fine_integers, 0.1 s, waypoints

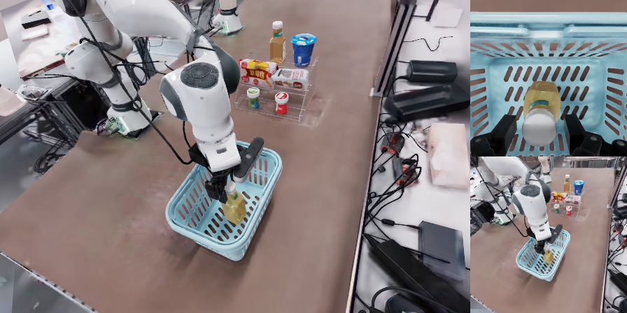R 629 -271 149, 0 0 -100, -4 -100 0, 54. Camera 879 -606 743, -36 57 -74, 90 41 -12
62856,-27106,14903,31389,-645,48,5408

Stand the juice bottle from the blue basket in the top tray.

62856,-27106,15103,31414,-673,-28,115
